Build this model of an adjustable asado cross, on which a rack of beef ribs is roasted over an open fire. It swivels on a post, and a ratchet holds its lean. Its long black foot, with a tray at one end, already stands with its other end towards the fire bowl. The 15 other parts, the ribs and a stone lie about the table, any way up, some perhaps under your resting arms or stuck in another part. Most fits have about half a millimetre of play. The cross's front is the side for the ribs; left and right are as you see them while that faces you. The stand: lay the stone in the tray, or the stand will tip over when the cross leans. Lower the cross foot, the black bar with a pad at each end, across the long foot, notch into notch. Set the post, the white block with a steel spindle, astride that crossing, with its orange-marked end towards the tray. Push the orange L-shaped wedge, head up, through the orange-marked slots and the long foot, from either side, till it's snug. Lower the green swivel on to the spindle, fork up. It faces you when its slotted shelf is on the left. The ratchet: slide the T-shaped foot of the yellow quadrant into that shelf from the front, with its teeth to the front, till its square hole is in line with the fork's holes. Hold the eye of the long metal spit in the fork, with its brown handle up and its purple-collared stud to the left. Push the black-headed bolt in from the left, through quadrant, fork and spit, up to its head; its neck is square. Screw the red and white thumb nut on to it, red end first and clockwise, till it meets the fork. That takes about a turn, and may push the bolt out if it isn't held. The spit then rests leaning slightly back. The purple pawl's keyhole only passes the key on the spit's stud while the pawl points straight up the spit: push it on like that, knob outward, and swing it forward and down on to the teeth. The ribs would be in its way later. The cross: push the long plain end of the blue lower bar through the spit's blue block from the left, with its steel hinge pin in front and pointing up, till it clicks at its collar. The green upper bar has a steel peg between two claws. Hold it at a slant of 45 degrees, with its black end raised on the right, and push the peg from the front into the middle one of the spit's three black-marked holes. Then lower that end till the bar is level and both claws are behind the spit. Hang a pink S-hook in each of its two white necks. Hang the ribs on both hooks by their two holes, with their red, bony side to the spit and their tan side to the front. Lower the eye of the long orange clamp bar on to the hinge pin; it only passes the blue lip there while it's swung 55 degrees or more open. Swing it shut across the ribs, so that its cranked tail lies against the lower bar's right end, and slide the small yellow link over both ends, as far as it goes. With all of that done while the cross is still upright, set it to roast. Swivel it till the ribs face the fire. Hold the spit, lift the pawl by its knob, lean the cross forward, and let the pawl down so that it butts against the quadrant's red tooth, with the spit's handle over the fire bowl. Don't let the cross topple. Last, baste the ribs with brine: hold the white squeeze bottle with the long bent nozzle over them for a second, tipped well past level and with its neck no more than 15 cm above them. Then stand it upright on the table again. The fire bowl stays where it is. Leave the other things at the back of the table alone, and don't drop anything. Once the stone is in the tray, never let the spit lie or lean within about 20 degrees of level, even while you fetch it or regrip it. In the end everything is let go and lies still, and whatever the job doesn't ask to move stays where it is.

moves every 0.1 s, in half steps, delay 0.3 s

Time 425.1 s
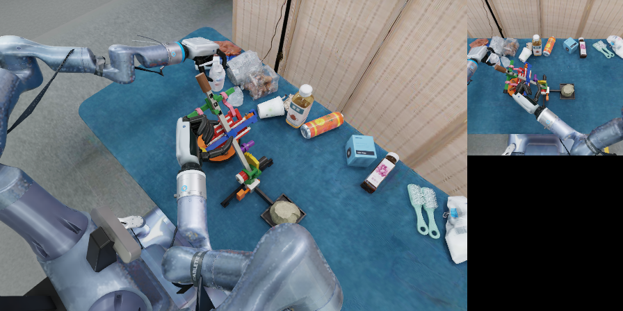C563 R494637332575540552441507580054e521587250 L485663406543586473567490574049e383604360

R535518453509508528500 L501466476511528511490
R531514463506508520500 L505464483509522506490
R532512464507508518500 L504468479507522507490
R538518453509508528500 L500464475509528511490
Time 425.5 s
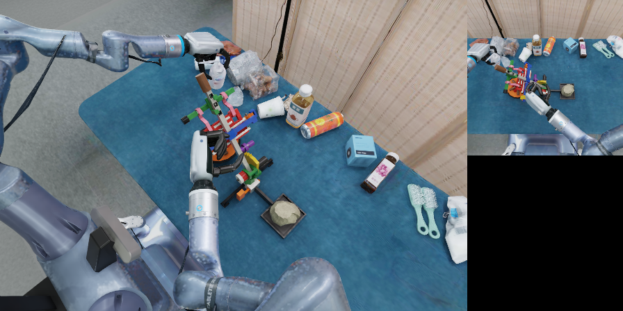C563 R501640324569551550445492583054e527594240 L486658402531591473580490559049e384592360

R535516461506508520500 L505462480509522506490
R535514461506508517500 L503464480510522507490
R538520453510508527500 L500462472511528511490
R536518460506508520500 L505462477507522507490
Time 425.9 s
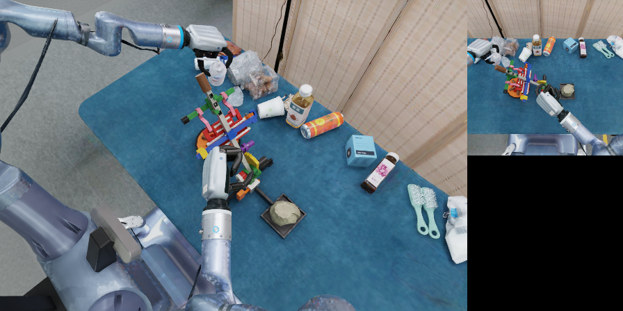C563 R507644316562560550452479585054e530599229 L487650398522594474589492544049e387578359

R535518459504508518500e502504463 L505464477507522507490
R539520451509508525500 L502462472511528511490
R538518459506508517500 L507464476510524507490
R535518459506508517500 L508466472509524508490
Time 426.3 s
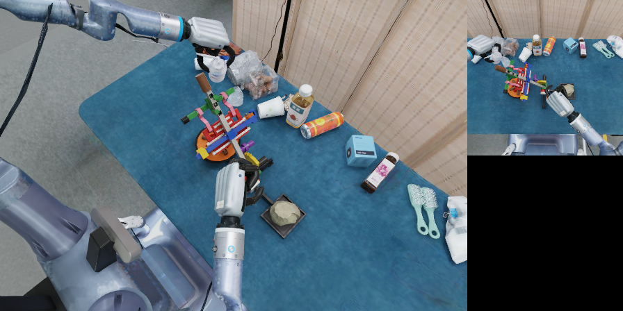C563 R512647308554568550461468586054e531601220 L487644393512597477596495529049e391568355

R538522453507508527500 L505464466511528511490
R535518459506508520500 L511466469510524507490
R535516459506508517500 L512470467510524507490
R538522450509508525500 L514466463513528510490
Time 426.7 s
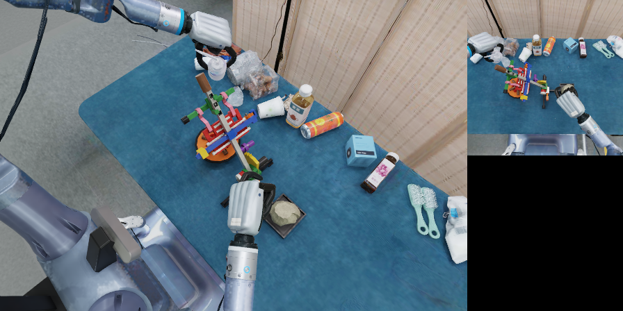C563 R519652299544574551471457586054e531602212 L488637388502598482599500512049e395561351

R536520457504508518500 L515468464510524507490
R535518459504508518500 L518474462509522508490
R538520453509508525500 L523470453511526511490
R536520457504508518500 L526472453510526507490
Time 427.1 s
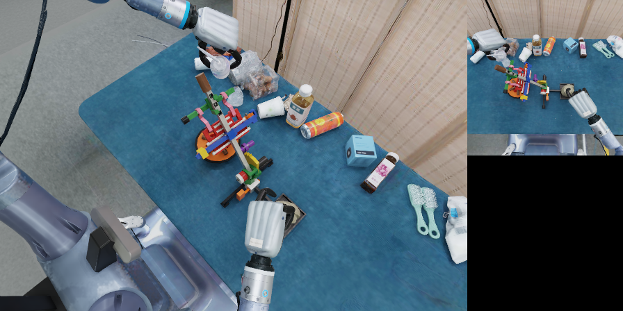C563 R525656291534578553484449585054e530603205 L491630381494599489600505494049e399556347

R533520457504508518500 L524478456513524507490e517494491
R538522450507508527500 L524478456518524507490
R535520456504508518500 L525478460516522504490
R535518456506508517500 L511494477521510501490
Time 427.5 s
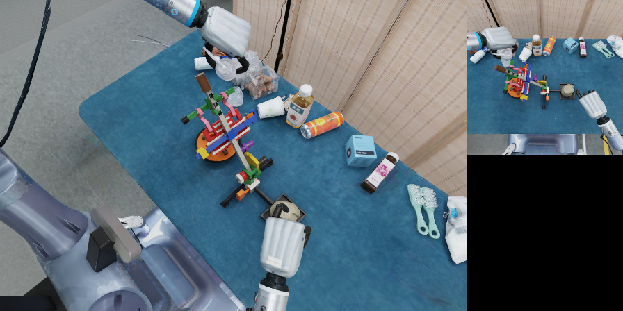C563 R531660283523580555497444583054e529604200 L494625373487599498597512479049e403554344

R538522450507508527500 L504504490531504500490
R532520459504508518500 L504500493524502498490
R533520457504508518500 L504500499527502495490
R538524450507508527500 L500506500532500495490
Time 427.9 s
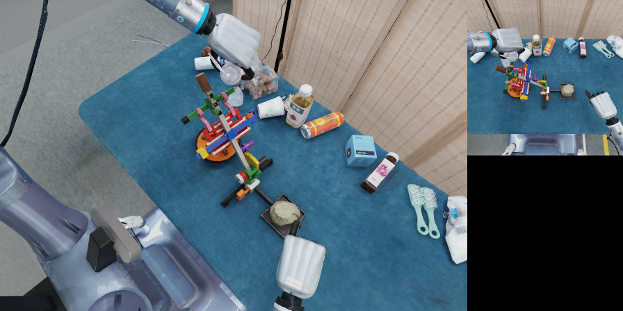C563 R538664274511580559511440579054e528605195 L498622366485598513594518470049e405551341

R533520457504508518500 L501504496525500497490
R528518463504508516500 L504500501524500495490
R528518463506506520500 L501502501525500497490
R529518461503506517500 L501504496523500497490
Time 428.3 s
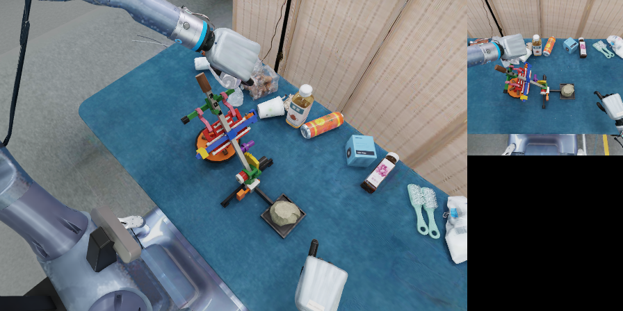C563 R545668265501578562525440576054e526606192 L498624365487594532594522473049e403546337

R519514471502504513500 L504498499517500497490
R510508484500504506500 L501502499525502497490
R503504494 L501508499535502495490
R501502499 L501510493541502495490
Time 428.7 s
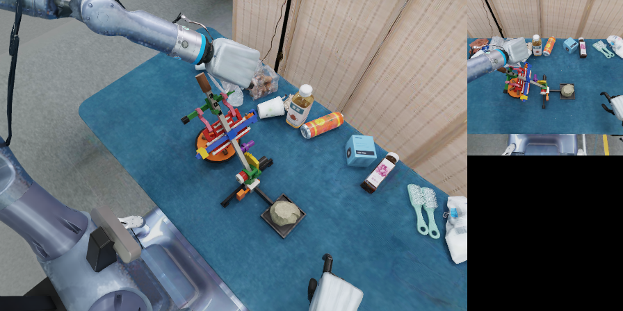C563 R550671259494576565536441572054e525608189 L498625365489588546594524477049e404543331

L504506496542500494490
L504506496541500495490
L503508497541500495490
L501508499541500495490
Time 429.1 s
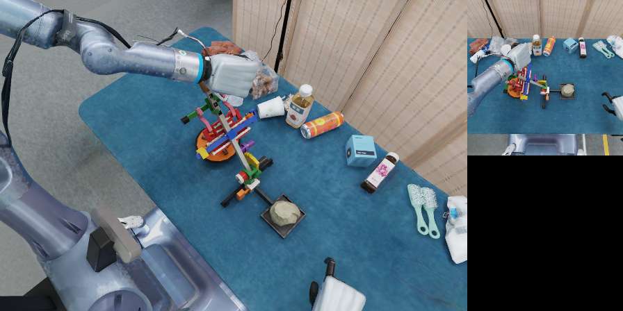C563 R550671258493576565537441572054e524608189 L498626365491575566595526483049e412540322

L500510497541500495490
L500510497540500494490e590560437
L499512499541500495490e587574440
L500508500542502497490
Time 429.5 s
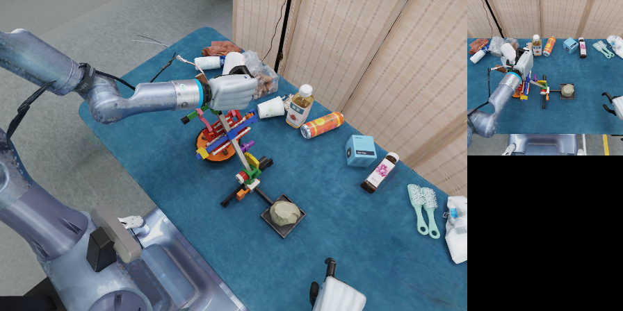C563 R550671258493576565538441572054e524608189 L498628365493553585596527491049e427545311

L500510500540500497490
L500512500540500497490
L499514499541500495490
L497510500523500497490
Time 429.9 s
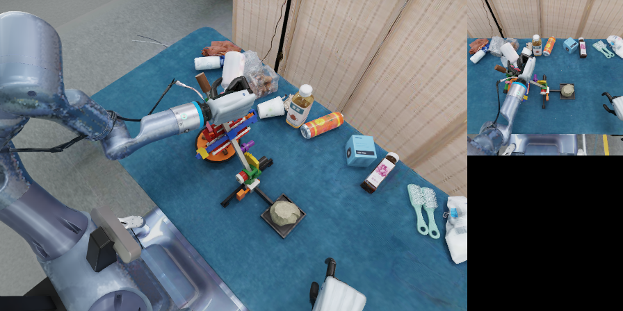C563 R551671258493576565538441572054e524608189 L498629365495527596597525498049e443560301

L497506497506500500490
hold
hold
hold
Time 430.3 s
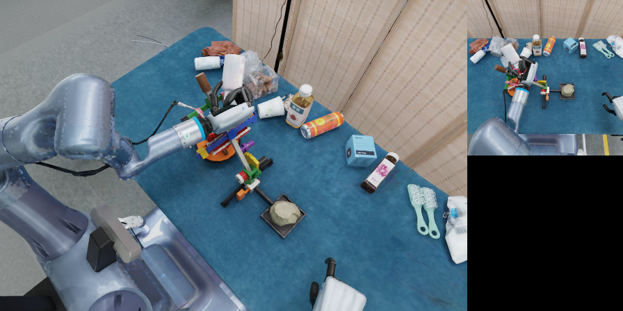C563 R551671258493576565538441572054e524608189 L498631365495506600597523503049e451575296

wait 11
L500496500484500502490
L500492500466500503490
L503488500460500503490
L501488499460500503490
L500490500459500505490
